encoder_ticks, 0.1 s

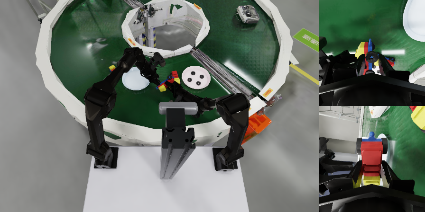R joints 28 112 -40 -24 -56 -89, 382 -6 106, 66 72 -21, 0 -28 -96, 31. L joints -25 113 -99 -22 69 41, 379 48 139, 10 -41 -90, 85 50 -13, 27. Camera -191 30 936, 47 0 -88, 3 -100 1
2368,3321,1596,1773,1410,1032,31,1767,3332,927,1797,2829,2519,27

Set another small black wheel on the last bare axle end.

2368,3321,1596,1773,1410,1032,15,1765,3327,938,1795,2820,2520,16
